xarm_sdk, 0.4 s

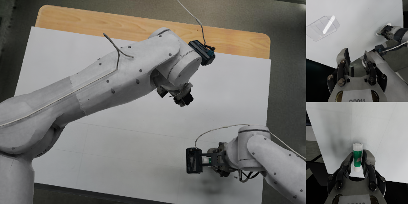R 341 -161 30, -5 24 -97, 99 13 -1, 24. L 464 -20 225, -2 -11 -99, -60 -79 10, 44. Camera 175 -1 1158, 27 4 -96, 14 -99 0
right.set_servo_cartesian([340.7, -160.9, 29.6, -179.2, -14.0, 97.3])
right.set_gripper_position(164)
left.set_servo_cartesian([464.1, -19.5, 225.1, 174.1, -2.8, -37.1])
left.set_gripper_position(298)

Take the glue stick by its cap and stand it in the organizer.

right.set_servo_cartesian([371.4, -114.3, 80.8, -193.1, 2.6, 118.9])
right.set_gripper_position(82)
left.set_servo_cartesian([464.0, -19.5, 225.3, 174.1, -2.8, -37.2])
left.set_gripper_position(302)
